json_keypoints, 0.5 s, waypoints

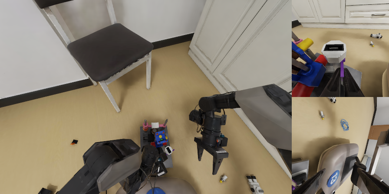R 219 -199 313, -80 9 -60, -60 -21 77, 69. L 256 -56 173, 32 -63 -71, -89 -46 0, 5. Camera 230 40 823, 51 0 -86, -1 -100 0
{"right": {"points": [314.2, -209.3, 385.3, 245.5, -189.4, 279.2, 191.9, -208.4, 347.7]}, "left": {"points": [217.9, 19.8, 258.1, 245.4, -61.4, 173.2, 267.4, -50.0, 173.1]}}

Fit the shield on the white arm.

{"right": {"points": [314.2, -209.3, 385.3, 245.5, -189.3, 279.0, 191.7, -208.4, 347.9]}, "left": {"points": [216.2, 19.6, 249.6, 244.0, -59.7, 163.3, 261.8, -50.6, 163.0]}}
